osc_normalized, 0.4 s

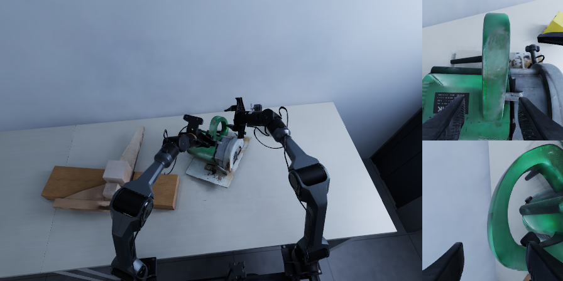R 535 -89 216, 56 58 -59, -74 2 -68, 57. L 468 14 190, 56 -49 -67, -50 -84 20, 51. Camera -125 32 1053, 55 -4 -83, -9 -100 -2

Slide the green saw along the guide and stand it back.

[0.066, 0.051, -0.082, 0.000, 0.000, 0.000, -0.14, 0.054, -0.064, -0.054, -0.003, -0.001, 0.000, -0.01]
